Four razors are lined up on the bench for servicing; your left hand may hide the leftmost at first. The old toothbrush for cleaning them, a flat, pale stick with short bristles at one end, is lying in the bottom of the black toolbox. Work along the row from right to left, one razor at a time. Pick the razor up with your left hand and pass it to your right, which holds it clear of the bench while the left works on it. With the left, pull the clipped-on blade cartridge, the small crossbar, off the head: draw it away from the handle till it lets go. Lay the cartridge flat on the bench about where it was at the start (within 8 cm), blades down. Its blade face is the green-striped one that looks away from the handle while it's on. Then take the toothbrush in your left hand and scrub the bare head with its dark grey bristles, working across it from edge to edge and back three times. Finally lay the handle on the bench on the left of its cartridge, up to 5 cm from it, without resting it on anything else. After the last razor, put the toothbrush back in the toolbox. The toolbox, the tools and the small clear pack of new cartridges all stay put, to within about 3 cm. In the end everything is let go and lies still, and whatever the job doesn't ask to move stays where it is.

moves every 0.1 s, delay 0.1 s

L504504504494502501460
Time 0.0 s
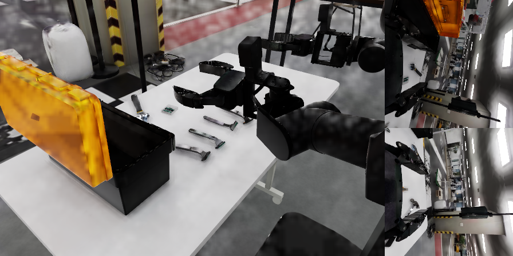C534 R559576503420504560560507580105e673534427 L492573419418503557555482581106e572540311

L509508508487504502460
L520516517473509504460
L528523526462513506460
L530521528460517509473
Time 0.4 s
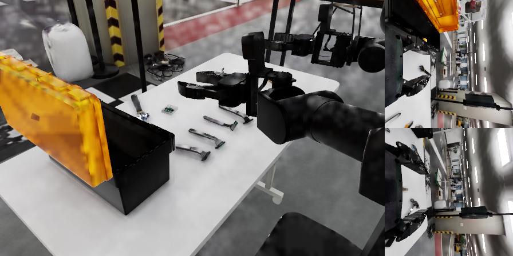C534 R559576503420504560560507580105e673534427 L498580424423518561563509577064e569539309

L528518528462519511483
L517508518477512507493
L515505517479518510500
L519514518470528516500e443500511
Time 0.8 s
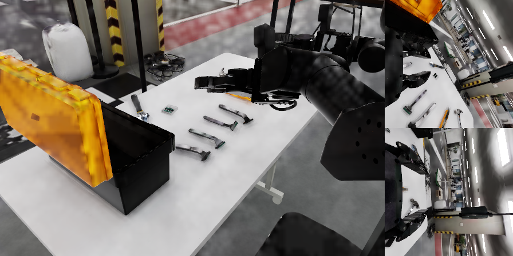C534 R559576503420504560560507580105e673534427 L507588433434539564574549546043e559541312

L519512520468533519500
L519510521469535519500
L518511520469535520500
L518512519469535520500
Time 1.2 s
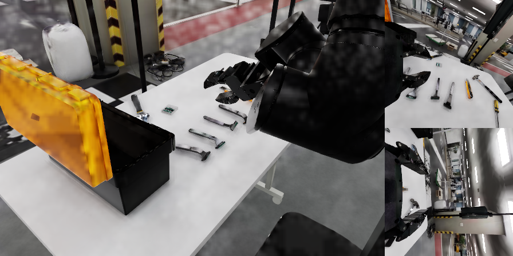C534 R559576503420504560560507580105e673534427 L516595439454557568564574481043e533539322

L517513519468535520500
L514512519468535521500
L514512521472538520500e459460566
L513514521474540519500e471459554
